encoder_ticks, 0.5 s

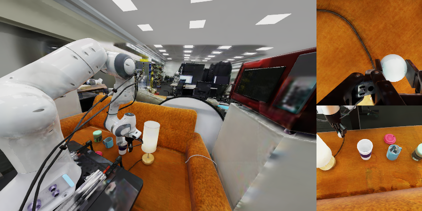R joints -9 52 5 -139 6 191 30, 400 -31 173, 1 2 -100, 68 73 3, 37. Camera -65 -427 817, 87 33 -35, 39 -92 10
1947,2641,2104,468,2118,4225,2385,37

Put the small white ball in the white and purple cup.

2085,2567,2096,483,2178,4142,2447,37
